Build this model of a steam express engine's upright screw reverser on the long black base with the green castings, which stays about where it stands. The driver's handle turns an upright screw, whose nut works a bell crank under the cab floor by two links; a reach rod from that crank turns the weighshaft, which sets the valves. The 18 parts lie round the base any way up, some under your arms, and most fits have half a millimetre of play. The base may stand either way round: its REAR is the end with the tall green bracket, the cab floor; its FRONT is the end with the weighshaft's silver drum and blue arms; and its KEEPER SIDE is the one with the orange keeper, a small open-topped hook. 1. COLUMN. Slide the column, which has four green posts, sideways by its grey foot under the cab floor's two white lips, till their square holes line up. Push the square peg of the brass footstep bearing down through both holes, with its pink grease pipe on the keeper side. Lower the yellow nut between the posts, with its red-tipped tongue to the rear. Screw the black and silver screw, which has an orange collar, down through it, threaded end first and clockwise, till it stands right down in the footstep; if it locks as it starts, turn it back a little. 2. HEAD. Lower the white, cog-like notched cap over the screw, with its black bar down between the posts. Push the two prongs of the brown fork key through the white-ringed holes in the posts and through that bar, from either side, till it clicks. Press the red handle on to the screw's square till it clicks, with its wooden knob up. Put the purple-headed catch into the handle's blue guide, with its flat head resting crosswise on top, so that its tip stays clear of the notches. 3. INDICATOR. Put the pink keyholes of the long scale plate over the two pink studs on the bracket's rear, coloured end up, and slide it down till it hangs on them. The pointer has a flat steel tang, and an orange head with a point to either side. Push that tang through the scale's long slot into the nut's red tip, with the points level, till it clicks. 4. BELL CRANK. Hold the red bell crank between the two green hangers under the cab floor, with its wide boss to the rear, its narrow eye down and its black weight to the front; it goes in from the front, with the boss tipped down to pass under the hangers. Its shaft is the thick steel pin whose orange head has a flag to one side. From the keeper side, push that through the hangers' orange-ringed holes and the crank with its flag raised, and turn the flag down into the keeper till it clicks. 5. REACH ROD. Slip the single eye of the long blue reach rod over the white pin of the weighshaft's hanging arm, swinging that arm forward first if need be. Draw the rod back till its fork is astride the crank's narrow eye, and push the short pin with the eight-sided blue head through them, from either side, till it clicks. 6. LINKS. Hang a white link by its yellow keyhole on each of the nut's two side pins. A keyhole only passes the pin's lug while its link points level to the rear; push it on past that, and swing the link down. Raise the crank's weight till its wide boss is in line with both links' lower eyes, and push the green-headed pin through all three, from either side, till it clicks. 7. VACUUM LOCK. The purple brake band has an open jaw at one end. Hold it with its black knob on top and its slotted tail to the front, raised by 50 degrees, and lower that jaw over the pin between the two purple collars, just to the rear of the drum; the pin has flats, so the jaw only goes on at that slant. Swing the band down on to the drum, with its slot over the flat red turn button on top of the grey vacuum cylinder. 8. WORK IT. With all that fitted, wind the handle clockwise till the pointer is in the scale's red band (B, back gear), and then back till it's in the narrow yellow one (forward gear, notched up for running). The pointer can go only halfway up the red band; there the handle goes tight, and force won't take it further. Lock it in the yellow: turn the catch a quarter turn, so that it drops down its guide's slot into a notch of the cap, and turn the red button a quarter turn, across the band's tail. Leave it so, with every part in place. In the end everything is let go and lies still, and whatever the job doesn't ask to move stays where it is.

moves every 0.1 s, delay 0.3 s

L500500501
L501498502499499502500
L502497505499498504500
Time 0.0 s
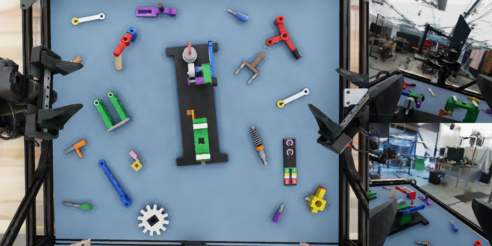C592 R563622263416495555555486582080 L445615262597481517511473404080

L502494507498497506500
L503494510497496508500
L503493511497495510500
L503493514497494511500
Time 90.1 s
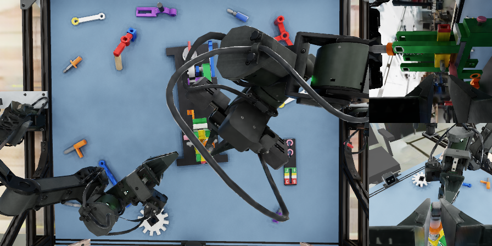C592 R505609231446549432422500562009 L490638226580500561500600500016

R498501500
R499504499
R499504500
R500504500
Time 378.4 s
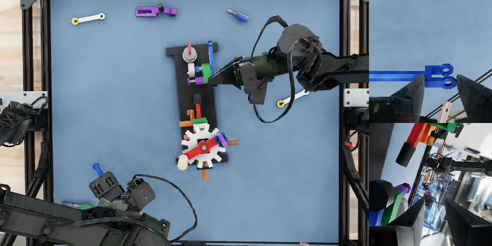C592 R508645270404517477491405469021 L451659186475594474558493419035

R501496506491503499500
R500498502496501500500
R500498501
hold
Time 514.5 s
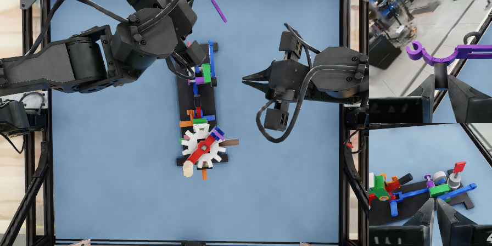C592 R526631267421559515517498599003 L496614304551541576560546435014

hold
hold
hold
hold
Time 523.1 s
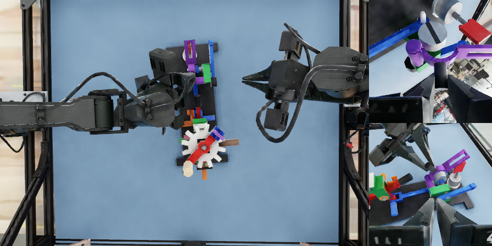C592 R526631267421559515517498599003 L499646272567556549491441580014

L500501503491500499490
L500501504490500499490
L500501504489500499490
L500500504491500499490
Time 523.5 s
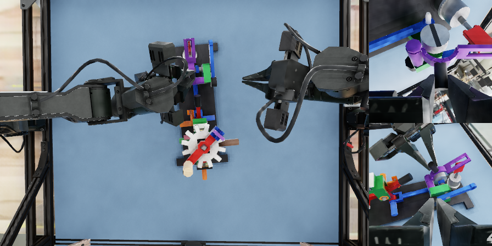C592 R526631267421559515517498599003 L499646273568561541490453588014

L500501503491500499490
L499502504490500500490
L499502504489501499490
L500502503491501499490
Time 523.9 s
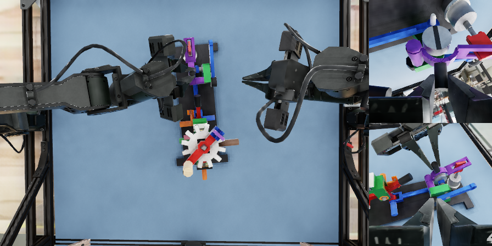C592 R526631267421559515517498599003 L499647275569565533490464593014

L500502503490500499490
L500501503490500499490
L499502504489500499490
L499502503491500500490
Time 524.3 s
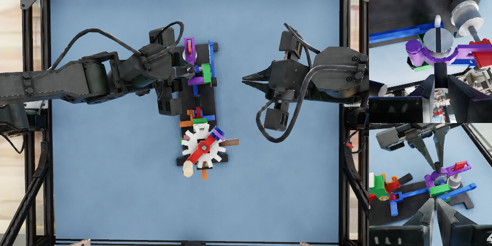C592 R526631267421559515517498599003 L499647276570568522490478597014

L499502503490500500490
L500502503490500499490
L500502502492500499490
L500500501496500500490
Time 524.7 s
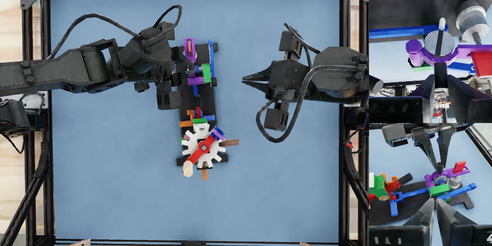C592 R526631267421559515517498599003 L499648278571569513490492599014

hold
hold
hold
hold
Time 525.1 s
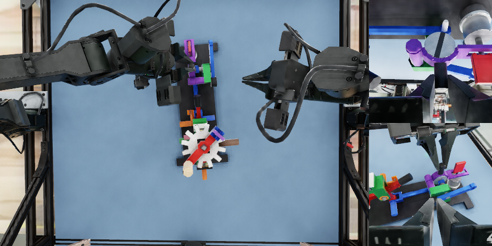C592 R526631267421559515517498599003 L499649278571570507489501599014

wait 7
L500500499500500500516
L500501500500500500516
L500501500500500500514
hold
hold
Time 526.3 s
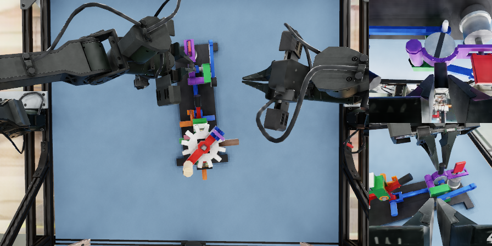C592 R526631267421559515517498599003 L499649278571570507489501599015

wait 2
L496496500
L493492500
L490490499
L490490499
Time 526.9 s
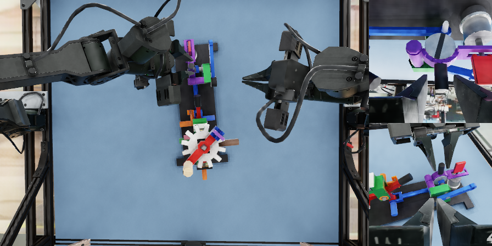C592 R526631267421559515517498599003 L498649278571570507489501599028

L490483498
L489477499
L490474499
L490475499
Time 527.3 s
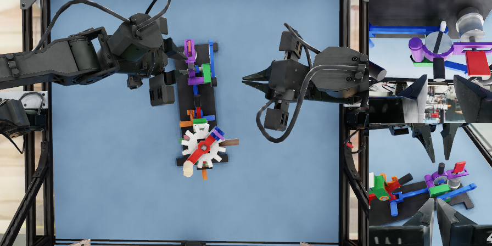C592 R526631267421559515517498599003 L495645278571570507489501599028

L494485499
L498495499
hold
hold
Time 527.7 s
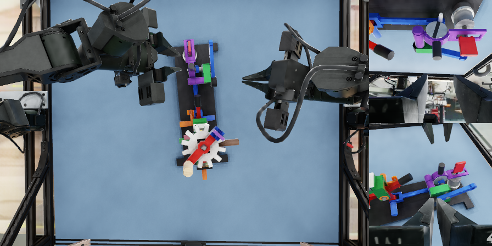C592 R526631267421559515517498599003 L491635278571570507489501599028

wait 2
L500500500500500500478
L500500501500500500478
L500500500500500500487
hold
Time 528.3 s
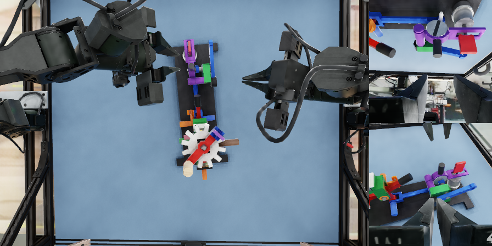C592 R526631267421559515517498599003 L491635278571570507489501599028

hold
hold
hold
hold
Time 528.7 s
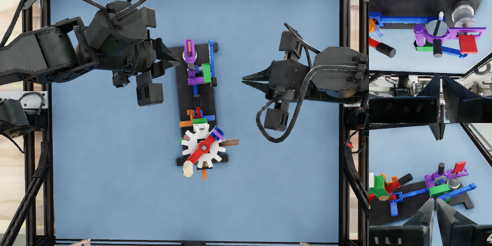C592 R526631267421559515517498599003 L491635278571570507489501599003

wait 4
L501505489500504500500
L501519462500513499500
L498534431501524498500
L489542415501530498500
L482537421500528498500
L484524446500519498500
L492510478500508499500
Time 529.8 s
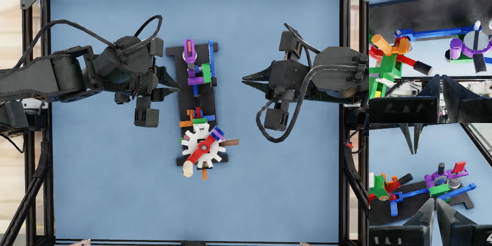C592 R526631267421559515517498599003 L490644259572569491511501599003

L499501496
hold
hold
hold
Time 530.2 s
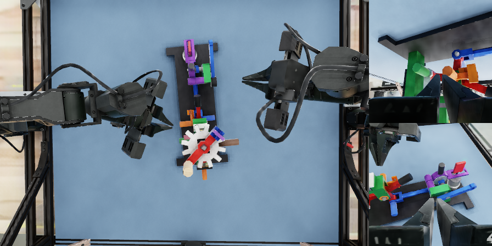C592 R526631267421559515517498599003 L486653241570567475533500594003

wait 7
L499506488500503500500
L496516468500507499500
L494519462500508499500
L496511480500504500500
L500503496
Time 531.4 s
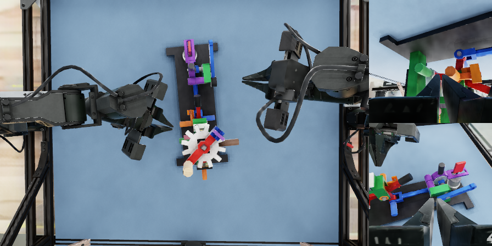C592 R526631267421559515517498599003 L486654238569567474536500593003

hold
hold
hold
hold
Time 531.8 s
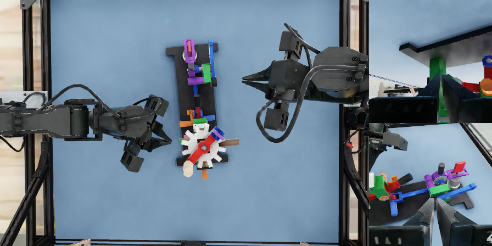C592 R526631267421559515517498599003 L484658231568567470540500591003

L501501501
L502502500
L502501499
L502502500
L503503500
L504503501
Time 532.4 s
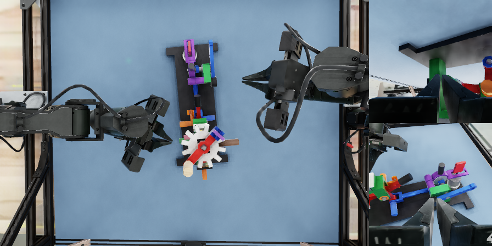C592 R526631267421559515517498599003 L485658231568567470540500591003

L504502501
L505501501
L505501500
L505500501
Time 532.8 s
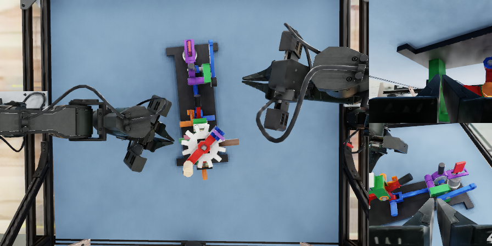C592 R526631267421559515517498599003 L486659231568567470540500591003

L504501501
L505500500
L504501501
L502501501
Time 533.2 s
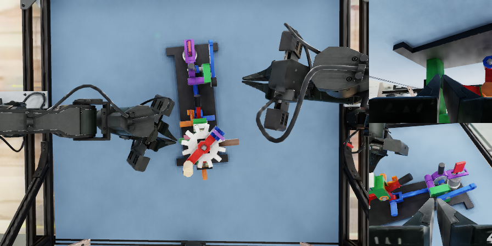C592 R526631267421559515517498599003 L488659231568567470540500592003

hold
hold
hold
hold
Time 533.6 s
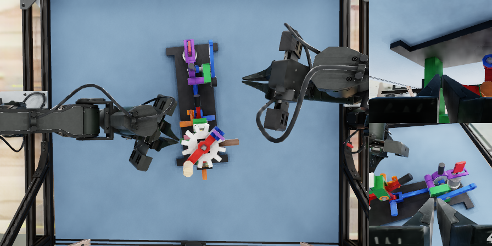C592 R526631267421559515517498599003 L489659231568567470540500591003

L497499500
L495497499
L494496499
L495497500
L495497500
L496498500
L497498500
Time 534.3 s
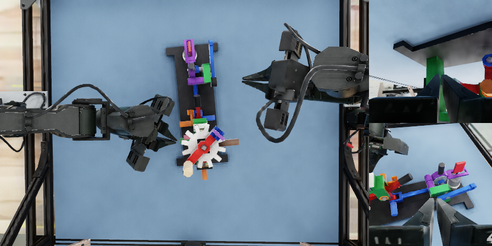C592 R526631267421559515517498599003 L488658231568567470541500591003

L497498500
L496498499
L496498499
L496498499
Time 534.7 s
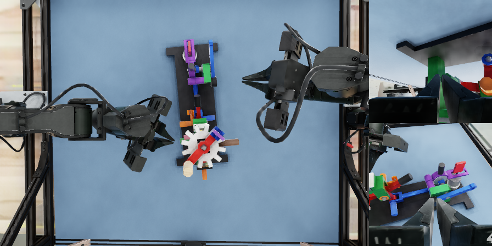C592 R526631267421559515517498599003 L486658231568567470541500591003

L496498500
L496498500
L496498500
L496497500
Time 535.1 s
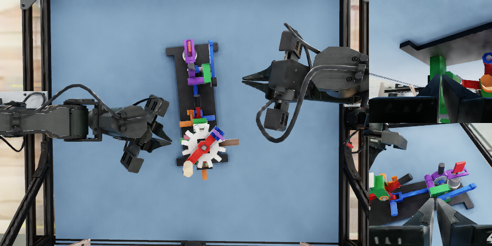C592 R526631267421559515517498599003 L485657230568567470541500591003

L497498501
hold
hold
hold
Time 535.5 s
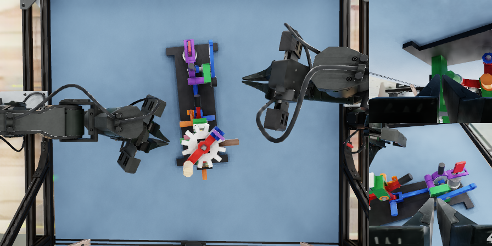C592 R526631267421559515517498599003 L483656230568567470541500591003

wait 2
R499501497499501499500
R497503490497503495500
R496505480495505491500
R497506472496507488500
R499505465498509486500
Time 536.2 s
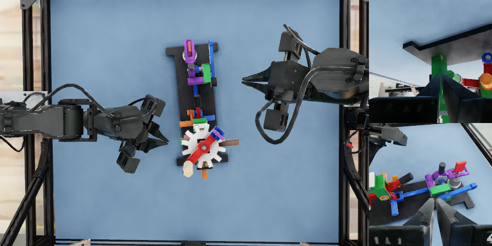C592 R526631266422560515517499598003 L483656230568567470541500591003

R502501460502511486500
R505496459506510488500
R507492460509509492500
R508487464511507496500
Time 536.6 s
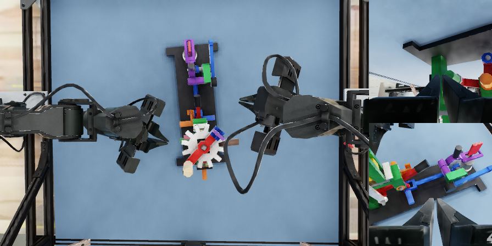C592 R525633254435573520527498596003 L483656231568567470541500591003

R508485469512505499500
R507486476510503501500
R504490485506501501500
R501496494
